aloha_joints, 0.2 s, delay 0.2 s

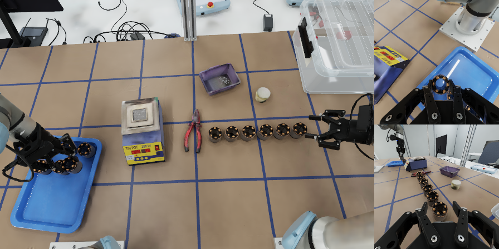R joints 39 -74 128 -103 -37 -137, 472 -408 82, 38 80 -46, 90 -43 -1, 72. L joints -59 -91 -120 -80 87 173, 365 423 115, -30 -23 -93, -61 79 0, 51. Camera 179 -8 793, 41 4 -91, -3 -100 -6
[-1.026, -1.593, -2.094, -1.402, 1.525, 3.026, 0.58, 0.679, -1.297, 2.226, -1.796, -0.640, -2.386, 0.82]

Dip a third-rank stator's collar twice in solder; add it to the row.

[-1.026, -1.588, -2.090, -1.408, 1.522, 3.022, 0.12, 0.677, -1.302, 2.225, -1.793, -0.642, -2.387, 0.83]
